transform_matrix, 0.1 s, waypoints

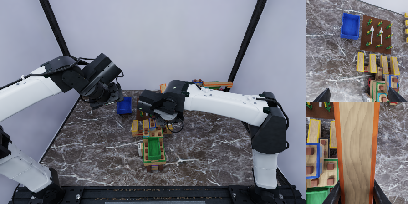R 242 -62 216, 61 -12 -78, 5 -98 19, 31. L 260 174 301, 63 -8 -77, 17 -96 23, 75. Camera -179 3 660, 76 1 -65, 0 -100 -1
right matrix: 0.790 0.055 0.610 0.242 0.158 -0.981 -0.116 -0.062 0.592 0.188 -0.784 0.216; gripper: 0.031
left matrix: 0.757 0.170 0.630 0.260 0.278 -0.958 -0.075 0.174 0.591 0.232 -0.773 0.301; gripper: 0.075

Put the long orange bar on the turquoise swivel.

right matrix: 0.553 0.272 0.788 0.231 0.493 -0.869 -0.046 -0.018 0.672 0.413 -0.615 0.225; gripper: 0.000
left matrix: 0.542 0.339 0.769 0.255 0.612 -0.787 -0.083 0.124 0.577 0.516 -0.634 0.327
